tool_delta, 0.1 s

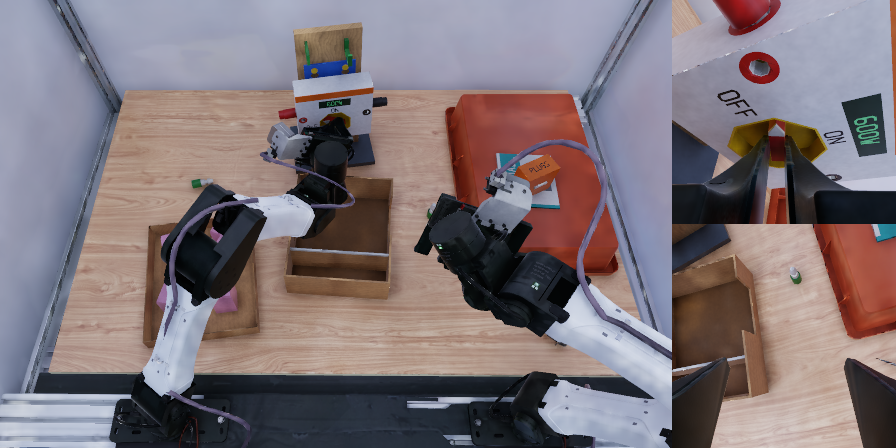R 184 720 405, 9 50 86, 94 24 -23, 87. L -12 798 710, -14 5 99, 38 -92 10, 10. Camera 947, -1 86 51, 100 1 0

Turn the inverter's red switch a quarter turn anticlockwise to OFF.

R500500500 L503500499500498447494
